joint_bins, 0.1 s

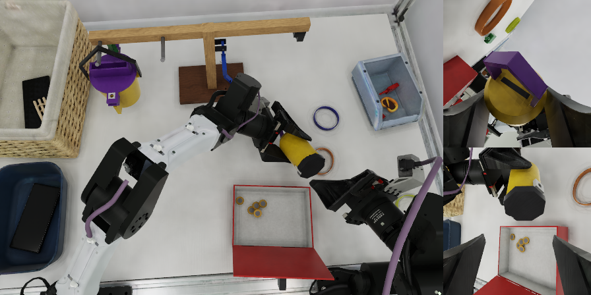R joints -1 19 21 -30 -22 38, 195 -226 161, 84 33 -43, -5 -74 -67, 80. L joints -43 140 101 -4 52 -92, 307 -186 96, -20 -89 -42, 54 -46 71, 58. Camera 68 -4 811, 33 -1 -94, -7 -100 -1

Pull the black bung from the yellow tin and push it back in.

127 128 128 128 127 128 255 128 128 128 128 128 128 52
